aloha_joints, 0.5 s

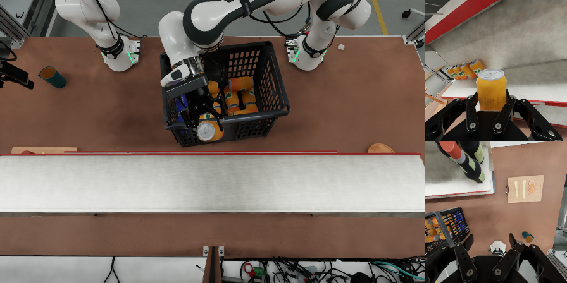R joints -2 -4 -1 -88 3 77 1, 489 -544 510, -12 4 -99, -7 -100 -3, 89. L joints -40 37 -28 -72 80 96 -81, 587 -1 397, 82 33 -47, 18 -92 -34, 66. Camera 830 11 1019, -32 -1 -95, 0 100 -1
[-0.705, 0.639, -0.494, -1.260, 1.401, 1.681, -1.408, 0.75, -0.043, -0.066, -0.024, -1.530, 0.044, 1.339, 0.010, 1.00]

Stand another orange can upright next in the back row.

[-0.684, 0.848, -0.281, -1.056, 1.684, 1.846, -1.842, 0.29, -0.043, -0.066, -0.024, -1.530, 0.044, 1.339, 0.010, 1.00]
